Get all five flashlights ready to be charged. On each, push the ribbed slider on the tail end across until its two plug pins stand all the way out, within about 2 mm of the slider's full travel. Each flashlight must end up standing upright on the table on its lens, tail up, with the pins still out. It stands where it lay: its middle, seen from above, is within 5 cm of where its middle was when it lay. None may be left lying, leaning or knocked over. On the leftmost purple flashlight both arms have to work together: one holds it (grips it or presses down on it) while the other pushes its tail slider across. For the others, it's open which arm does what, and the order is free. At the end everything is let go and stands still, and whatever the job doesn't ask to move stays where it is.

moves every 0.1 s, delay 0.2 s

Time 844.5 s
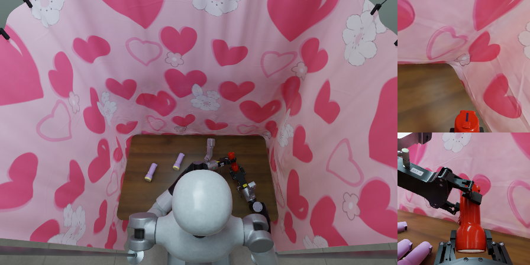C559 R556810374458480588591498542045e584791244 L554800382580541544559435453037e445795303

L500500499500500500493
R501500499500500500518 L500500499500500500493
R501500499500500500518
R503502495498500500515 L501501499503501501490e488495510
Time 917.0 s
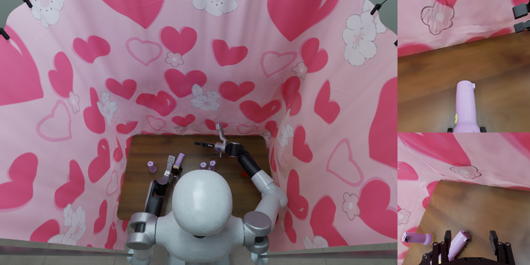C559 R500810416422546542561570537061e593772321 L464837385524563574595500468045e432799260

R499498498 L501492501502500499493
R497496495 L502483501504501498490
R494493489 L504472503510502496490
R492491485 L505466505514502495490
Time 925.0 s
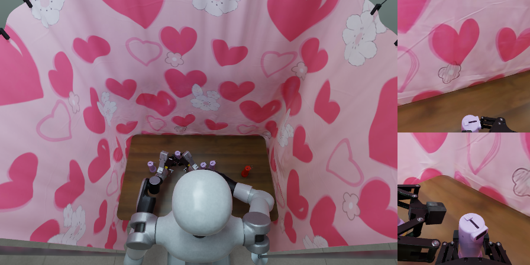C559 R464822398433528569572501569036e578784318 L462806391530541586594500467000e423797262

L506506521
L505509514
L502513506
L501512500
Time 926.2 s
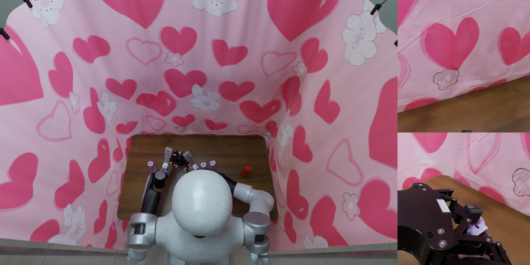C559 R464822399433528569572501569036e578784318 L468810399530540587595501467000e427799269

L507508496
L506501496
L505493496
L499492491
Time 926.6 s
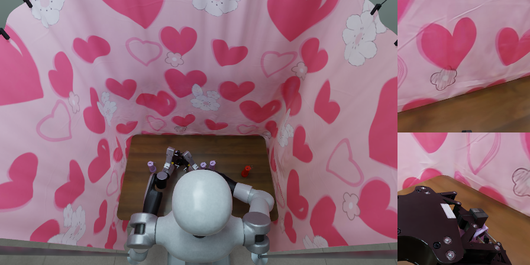C559 R464822399433528569572501569036e578784318 L469809399529541587595501468000e428799268

L492493488
L489499486
L491500488
L493500491
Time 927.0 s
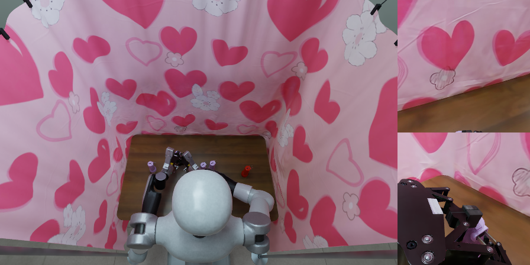C559 R464822399433528569572501569036e578784318 L467806395530541586594500467000e427799266

L494501492
L495501493
L495501493
L495501493
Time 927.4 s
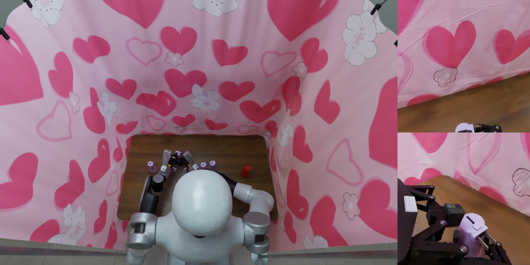C559 R464822399433528569572501569036e578784318 L465806393530541586594500467000e425798263

L495501494
L497501496
L499501498
hold
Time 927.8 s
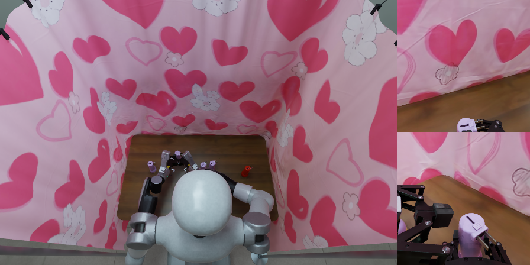C559 R464822399433528569572501569036e578784318 L463805391530542586594500467000e424797261

hold
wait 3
R500501499500500500525 L495497500500500500540
R500501499500500500525 L492493500500500500540
R501497499501500500521 L489492500500500501540
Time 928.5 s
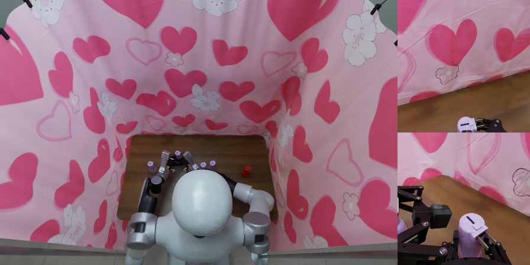C559 R464823398433528569572500569041e578784318 L463805391530542586594500467008e423797261

R503491500501500501506 L490491500500500500522
R513485491 L489490501500500500510
R521480483 L489490501
R516484489 L493494501
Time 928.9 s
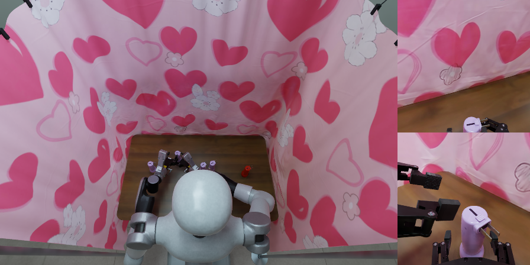C559 R466823395433529568571500570061e581784316 L459802390530542585594500467049e422796261

R511479493 L495496500
R510472494 L495496500
R510470495 L495495501
R508474497 L496496501
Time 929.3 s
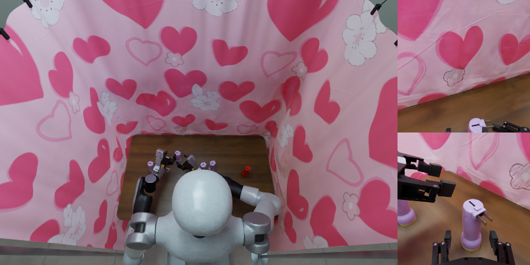C559 R472818389433530568571500570061e588783314 L457800390530542586594500467050e420796262

R506478498 L497496501
R505479500 L496497500
R504481501 L496497500
R503482502 L496497500
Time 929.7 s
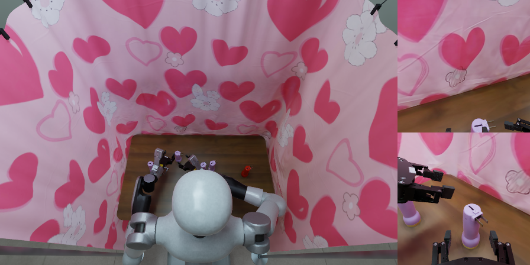C559 R475812387433530568571501570061e592781313 L455799391530542586594500467050e420796262

R502483502 L497497500
R502484502 L497497500
R502484502 L497497501
R502484502 L497497501
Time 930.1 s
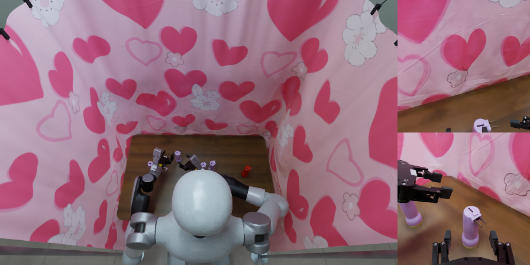C559 R475809386433530568571501570061e594780312 L454798390530542585594500467050e419795262

R502486503 L499498501
R501488504
R500490504
R500490504e499502498
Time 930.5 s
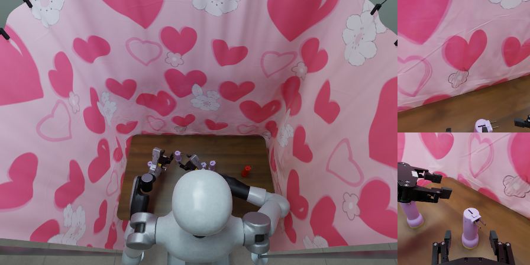C559 R476808385433530568572501570061e595779312 L453797391530542586594500467050e419795262

R500490503
R499491502
R498491502
R499491503
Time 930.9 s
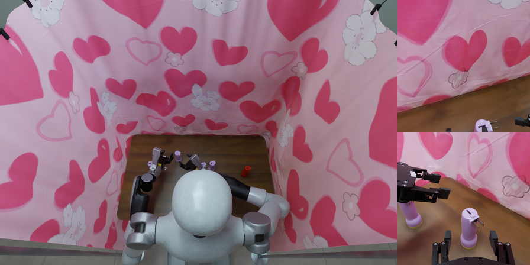C559 R476808386433530568572500570061e595780312 L453797391530542586594500467050e419795263

R499491503
R499491503
R500491503
R500491503
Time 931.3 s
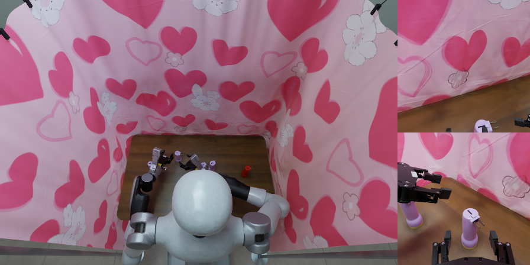C559 R476808385433530568572501570061e595780312 L454797391530542586594500467050e419795263

R499491503
R499491503
R500491503
R500491503
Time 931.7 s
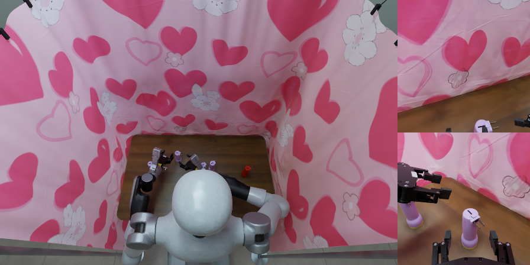C559 R476807385433530568572501570061e595780312 L454797391530542586594500467050e419795263

R499491503
R499491503
R500491503
R500491503
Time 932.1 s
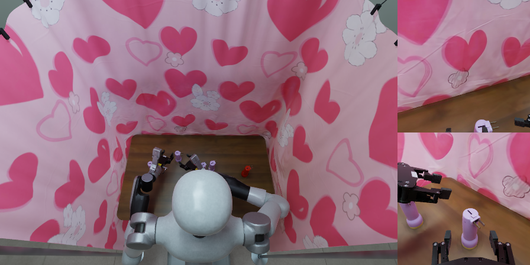C559 R476807385433530568572501570061e595780312 L454797391530542586594500467050e419795263

R499491503
R499491503
R500491503
R500491503
R500491503
done
